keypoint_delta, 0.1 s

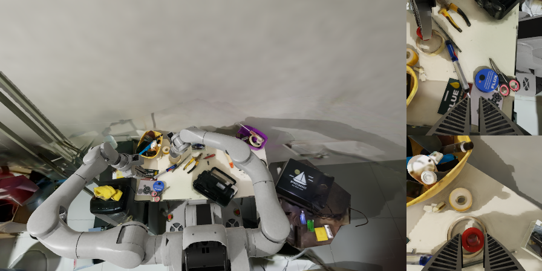R -192 1236 643, -20 94 28, 81 0 59, 36. L -348 1167 477, 31 95 7, 18 1 -98, 13. Camera 1302, -2 85 53, 100 2 0

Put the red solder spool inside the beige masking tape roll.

R496502499505500503495500496 L500504497501499494500500502
